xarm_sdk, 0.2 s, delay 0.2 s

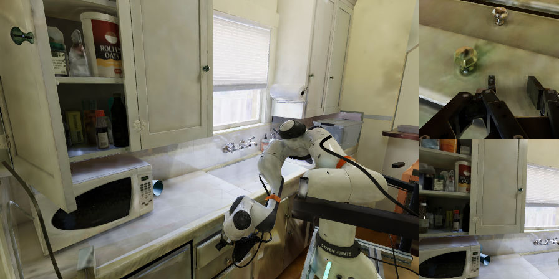R 455 -12 -124, 46 -42 -78, 26 91 -33, 42. Camera 1 806 632, 53 -81 -24, -84 -55 0
arm.set_servo_cartesian([454.6, -12.4, -124.0, -157.0, 31.9, 176.5])
arm.set_gripper_position(406)

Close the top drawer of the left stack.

arm.set_servo_cartesian([473.4, -21.3, -121.3, -156.3, 33.5, 178.1])
arm.set_gripper_position(408)
